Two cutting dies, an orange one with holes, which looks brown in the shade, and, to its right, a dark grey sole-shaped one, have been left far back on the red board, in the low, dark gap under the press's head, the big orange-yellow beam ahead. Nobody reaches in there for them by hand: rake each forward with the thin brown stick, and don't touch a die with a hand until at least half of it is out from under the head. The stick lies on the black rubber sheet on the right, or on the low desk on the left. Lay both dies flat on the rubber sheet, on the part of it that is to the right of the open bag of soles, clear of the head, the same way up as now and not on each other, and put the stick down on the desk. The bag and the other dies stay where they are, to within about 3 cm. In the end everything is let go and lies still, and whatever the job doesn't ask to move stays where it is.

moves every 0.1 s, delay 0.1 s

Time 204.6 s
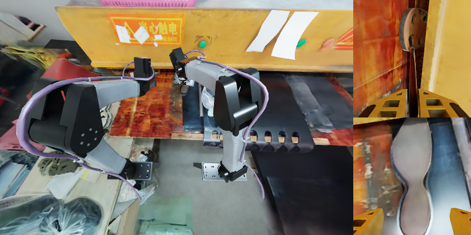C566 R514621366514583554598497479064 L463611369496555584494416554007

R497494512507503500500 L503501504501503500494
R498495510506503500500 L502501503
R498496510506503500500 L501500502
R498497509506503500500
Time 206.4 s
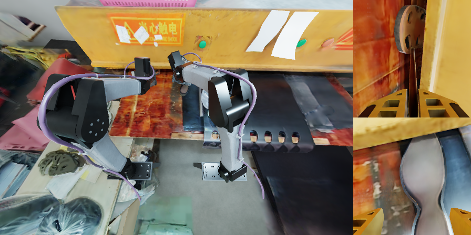C566 R511626373514577563597503475064 L462614375498552585496415552007

R513540501496499498500 L498505516
R510530498496499498500 L498504513
R508524495496498498500 L499503509
R508522492495498498500 L500501505
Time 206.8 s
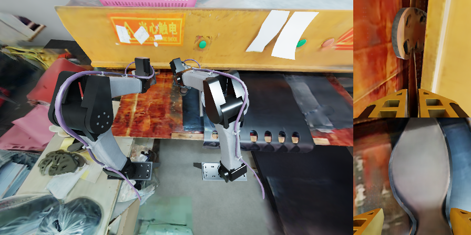C566 R513634375515576563597502474064 L461617380497551586495414551007

R509522491494498498500 L501499503
R509522490494498498500 L502498501
R509523489493498498500 L502499501
R509523489493498498500
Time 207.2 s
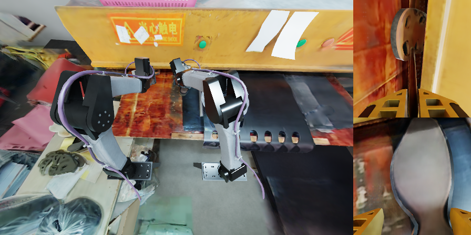C566 R513634376515576564597502474064 L460617380498551586496414551007

R509523489493498498500
R509522488493499498500
R508522487492499499500
R508521486491500499500
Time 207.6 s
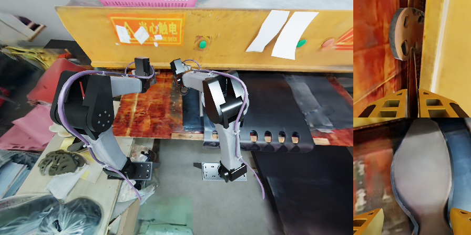C566 R513634377516574566597502475064 L460616381498550586496414550007

R507521486491500499500
R507521485491500499500
R507521485490500499500
R506520486491500500500
